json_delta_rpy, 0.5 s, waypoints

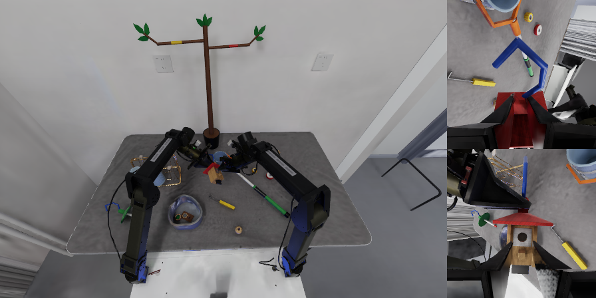R 345 -37 238, 12 70 -70, 22 -71 -67, 24. L 398 9 206, -15 -76 -64, 16 -65 74, 16. Camera -125 -22 880, 68 -3 -73, -4 -100 1

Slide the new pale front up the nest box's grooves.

{"right": {"position": {"x": -14.1, "y": -20.9, "z": 32.3}, "rotation": {"roll": -3.6, "pitch": -6.4, "yaw": 0.6}, "grip": 0.27}, "left": {"position": {"x": 2.1, "y": 1.7, "z": 0.8}, "rotation": {"roll": 0.3, "pitch": -0.5, "yaw": 0.6}, "grip": 0.00}}
